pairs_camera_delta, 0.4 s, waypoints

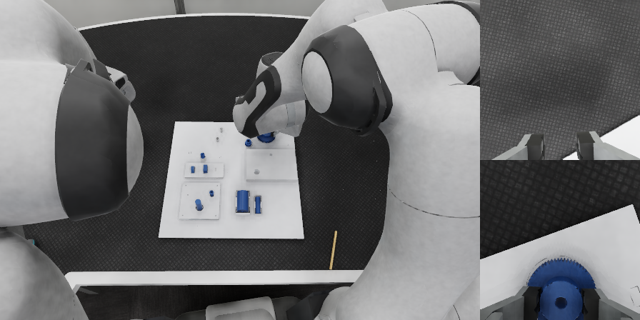R 84 -91 961, 0 51 86, 93 32 -19, 32. L -329 -78 788, 0 52 86, 47 -76 46, 24. Camera 809, 0 -51 -86

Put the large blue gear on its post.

R: position x=-18 y=-16 z=-29 rotation rx=-1.0 ry=-1.4 rz=+0.4 grip=-11 | L: position x=+0 y=+0 z=+0 rotation rx=+0.0 ry=+0.1 rz=-0.1 grip=-1
